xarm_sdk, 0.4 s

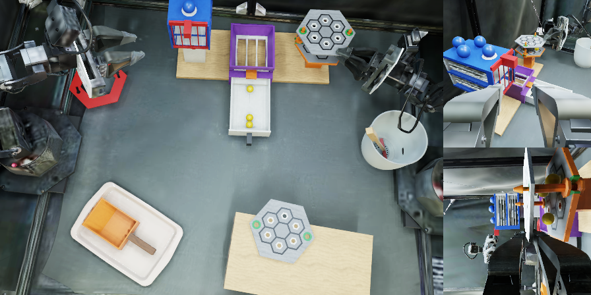R 258 -201 138, 44 90 0, 0 0 -100, 4. L 151 214 270, 49 -83 -27, -86 -51 0, 29. Camera -225 24 916, 29 2 -96, 10 -99 1
right.set_servo_cartesian([257.7, -201.1, 137.5, -90.2, -0.2, -26.2])
right.set_gripper_position(51)
left.set_servo_cartesian([151.0, 213.6, 270.0, 179.8, -74.3, -59.4])
left.set_gripper_position(383)

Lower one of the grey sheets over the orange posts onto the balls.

right.set_servo_cartesian([257.3, -201.0, 128.4, -90.2, -0.3, -26.1])
right.set_gripper_position(0)
left.set_servo_cartesian([151.1, 213.6, 270.2, 179.7, -74.3, -59.4])
left.set_gripper_position(389)
